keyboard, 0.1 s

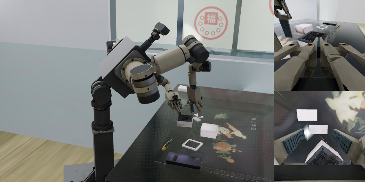R 361 815 1826, 16 98 8, 45 0 -89, 68. L 259 803 1827, 19 27 -94, -98 0 -20, 0. Base. Camera 856, 0 34 94, 100 0 0

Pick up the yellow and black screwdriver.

R> r6 x1 L> a1 r1
